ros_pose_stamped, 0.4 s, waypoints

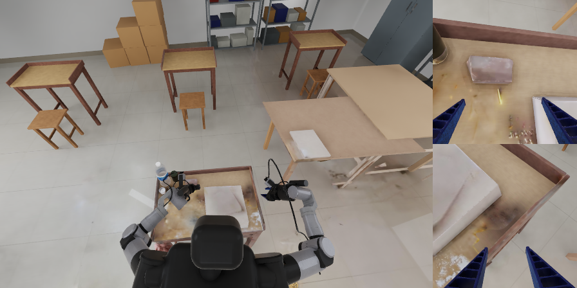R 467 -321 144, 41 52 -75, 79 -61 0, 51. L 527 169 93, 66 -14 -74, 7 -97 25, 103. Camera -55 -30 1303, 62 2 -78, 1 -100 -1
right_pose: {position: {x: 0.4669, y: -0.3212, z: 0.1443}, orientation: {x: -0.840, y: -0.410, z: -0.319, w: 0.156}}
right_gripper: {position: 0.0513}
left_pose: {position: {x: 0.5272, y: 0.1689, z: 0.0929}, orientation: {x: 0.929, y: 0.079, z: 0.347, w: 0.105}}
left_gripper: {position: 0.1030}

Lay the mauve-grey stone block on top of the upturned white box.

right_gripper: {position: 0.0519}
left_pose: {position: {x: 0.5777, y: 0.1822, z: 0.0821}, orientation: {x: 0.944, y: 0.032, z: 0.327, w: -0.009}}
left_gripper: {position: 0.1028}
